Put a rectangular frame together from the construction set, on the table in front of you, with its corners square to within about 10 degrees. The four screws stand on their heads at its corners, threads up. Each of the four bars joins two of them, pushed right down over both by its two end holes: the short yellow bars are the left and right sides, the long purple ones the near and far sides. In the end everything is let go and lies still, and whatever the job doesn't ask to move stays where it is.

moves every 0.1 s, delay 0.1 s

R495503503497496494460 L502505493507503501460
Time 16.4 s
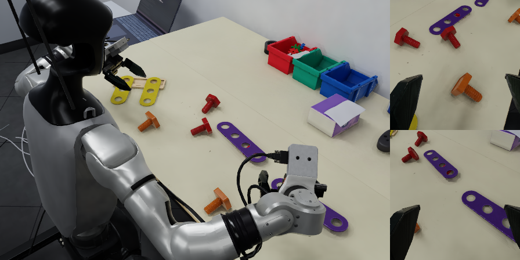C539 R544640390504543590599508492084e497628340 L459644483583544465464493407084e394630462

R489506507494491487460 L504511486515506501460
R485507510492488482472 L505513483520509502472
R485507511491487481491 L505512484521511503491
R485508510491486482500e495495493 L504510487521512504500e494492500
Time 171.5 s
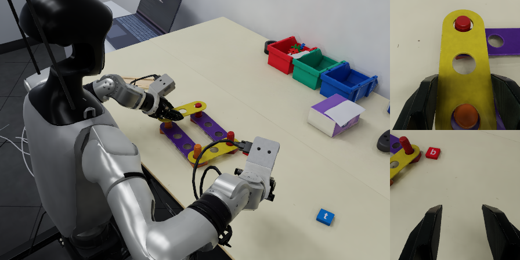C539 R534649396530558576592504461040e489616330 L486665476568560541552499415051e414646457

L503502500
L503502503
L500502505
L497502504
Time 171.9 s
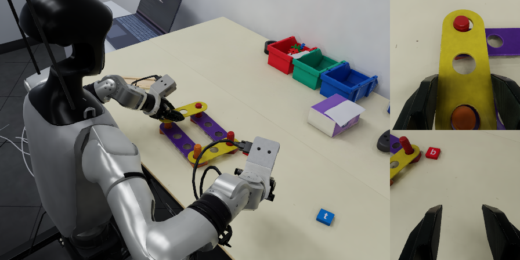C539 R534649396530558576592504461040e489616330 L487666476568561541552499415051e414646457

L495501501
L495501498
L499500497
L502501497
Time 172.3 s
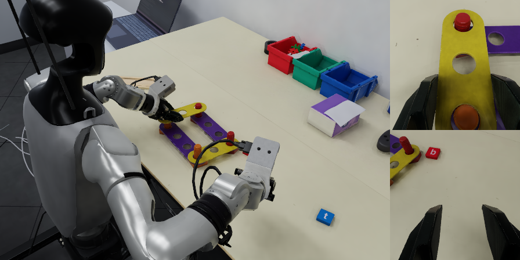C539 R534649396530558576592504461040e489616330 L486666476568561541552499415051e413646457

L503502500
L503502503
L499501504
L496501504
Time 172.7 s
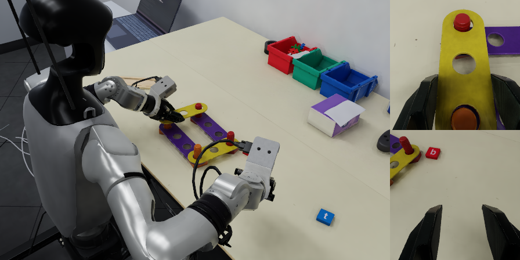C539 R534649396530558576592504461040e489616330 L487666476568561541552499415051e414647457

L495501501
L495501498
L499500497
L502500497
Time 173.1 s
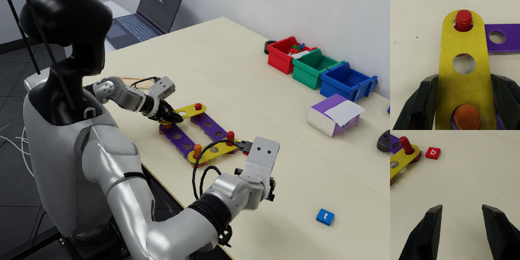C539 R534649396530558576592504461040e489616330 L486667476568561541552499415051e413647457

L503501500
L503501503
L500504503
L498506501
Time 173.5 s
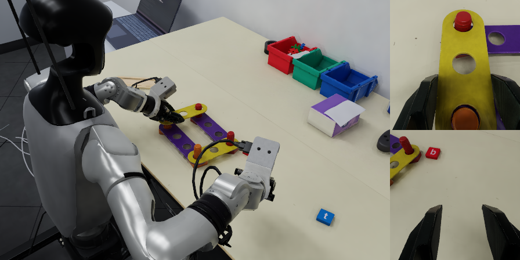C539 R534649396530558576592504461040e489616330 L487667476568561541552499415051e413647457

L497505500
L497507500
L498508501
L498509501
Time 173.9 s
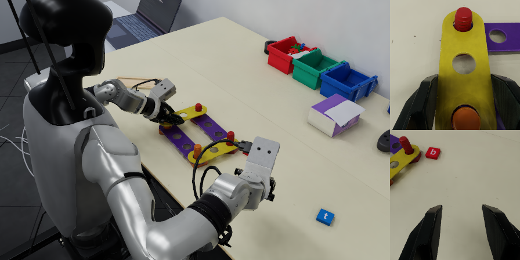C539 R534649396530558576592504461040e489616330 L487669476568560541552499415051e413647456

L498509501
L498509500
L498510500
L498508500
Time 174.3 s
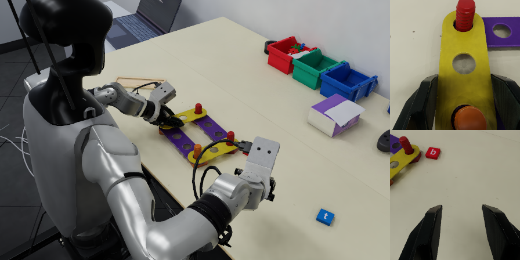C539 R534649396530558576592504461040e489616330 L487671476568560541552499415051e412647456

L499508500
L499508499
L499508499
L498509499
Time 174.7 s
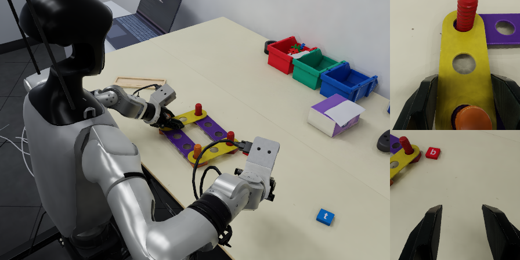C539 R534649396530558576592504461040e489616330 L487673477569559542553500415051e412648455

L497511498
L500500500500500500490
L500500500
hold
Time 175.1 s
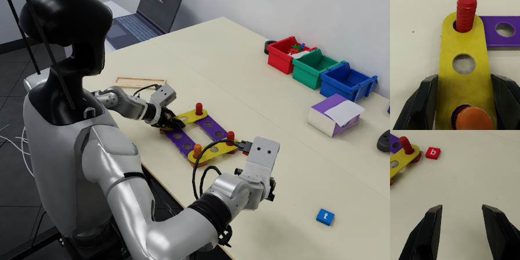C539 R534649396530558576592504461040e489616330 L488673477569558543553500415051e412648455

hold
hold
L500501499500500500522
L499500499500500500522
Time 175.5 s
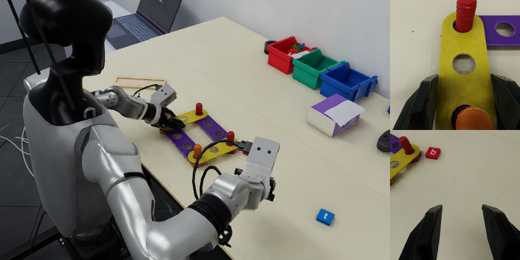C539 R534649396530558576592504461040e489616330 L488673477569558543553500415052e412648455

L499500499500500500519
L499500499
L499490500
L499481500
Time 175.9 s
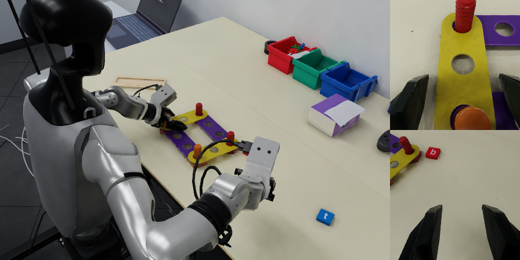C539 R534649396530558576592504461040e489616330 L488673477569558543553499415071e412648455

L496464503500503499500
L492452506500505499500
L484453510500511499500
L480461510500515498500
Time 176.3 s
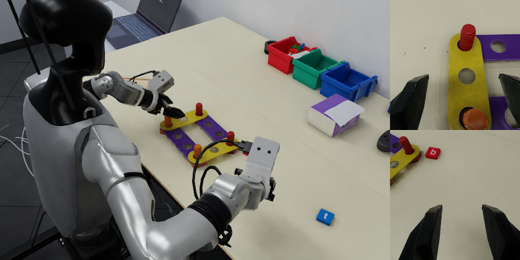C539 R534649396530558576592504461040e489616330 L486661479571558540550500413071e412644459

L482474509500512498500
L490483505499508498500
L496491502499504498500
L497496503
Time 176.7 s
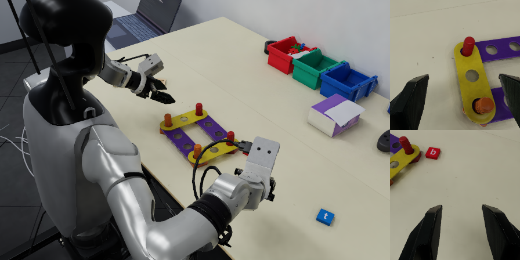C539 R534649396530558576592504461040e489616330 L481652481577557530538499407071e406637464

L498499503
L498499504
L498499504
L498500504
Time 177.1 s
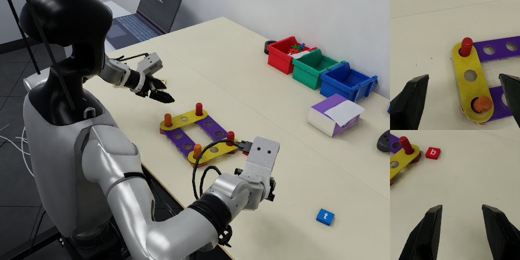C539 R534649396530558576592504461040e489616330 L481652481577556529536498407071e405636464

L498500504
L498500504
L498500504
L498500504
L498500504
L498500504
L498500504
L498500503
L499500502
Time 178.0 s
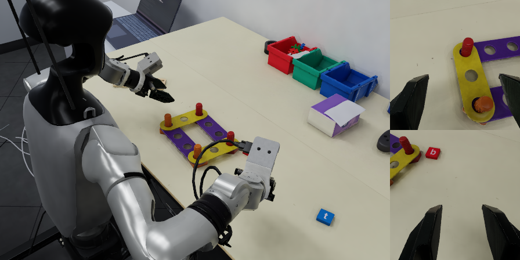C539 R534649396530558576592504461040e489616330 L480652482577556529537498407071e405636464

hold
hold
hold
hold
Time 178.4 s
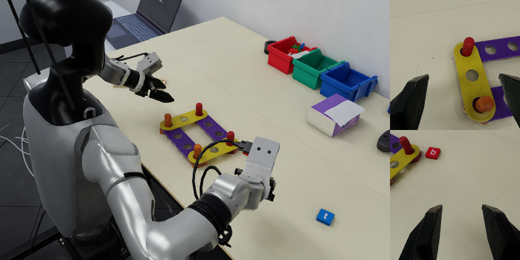C539 R534649396530558576592504461040e489616330 L480652482577556529537498407071e405636464

hold
hold
hold
hold
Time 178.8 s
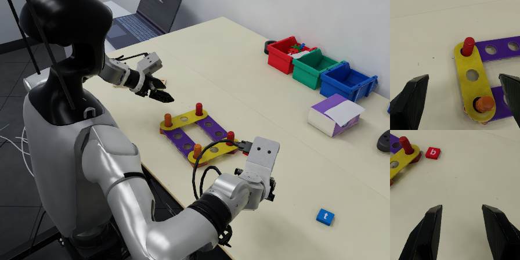C539 R534649396530558576592504461040e489616330 L480652482577556530537498407071e405636464

hold
hold
hold
hold
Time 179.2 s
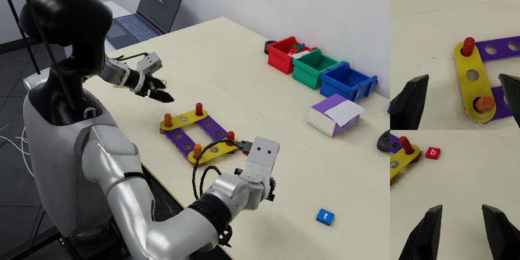C539 R534649396530558576592504461040e489616330 L480652482577557530537498407071e405636464

done
